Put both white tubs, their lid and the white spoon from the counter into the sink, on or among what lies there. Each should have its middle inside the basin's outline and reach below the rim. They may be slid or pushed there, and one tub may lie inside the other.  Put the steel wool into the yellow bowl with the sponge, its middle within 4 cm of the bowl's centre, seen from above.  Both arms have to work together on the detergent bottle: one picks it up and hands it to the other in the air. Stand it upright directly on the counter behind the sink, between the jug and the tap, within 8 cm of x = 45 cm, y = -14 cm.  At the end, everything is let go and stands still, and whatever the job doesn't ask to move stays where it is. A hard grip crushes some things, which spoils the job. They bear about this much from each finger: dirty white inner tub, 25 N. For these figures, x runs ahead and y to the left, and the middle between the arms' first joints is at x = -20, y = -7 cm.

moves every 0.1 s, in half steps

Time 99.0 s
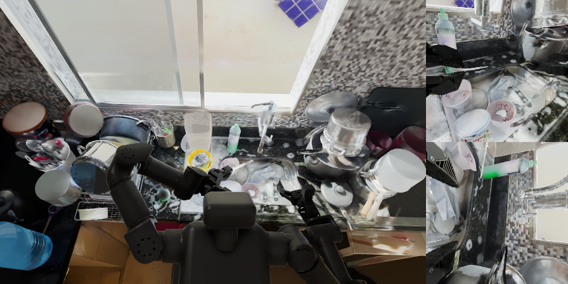C558 R608792378483534593598500518095e622744236 L537783381563557553471581448006e429698349

L533528511499508499500
L536526511500508500500e522526512
L553532513500512497500
L563536513498514496500
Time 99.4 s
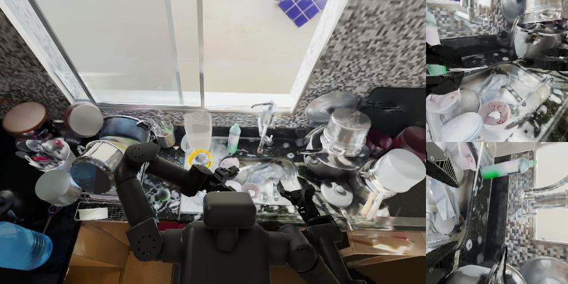C558 R608792378483534593598500518095e622744236 L547789383568556547468581450006e434703351

L537524509499508499500
L535526512499508499500
L550534513500512497500
L558542517500514497500
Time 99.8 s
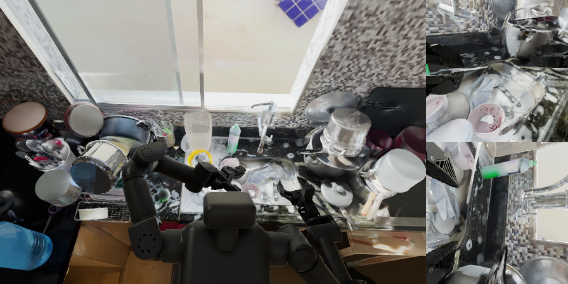C558 R608792378483534593598500518095e622744236 L557794385573554541466581453006e441707354

L535530509499508499500
L531530514500506500500
L549538514500510500500
L556544518500512500500e540554501
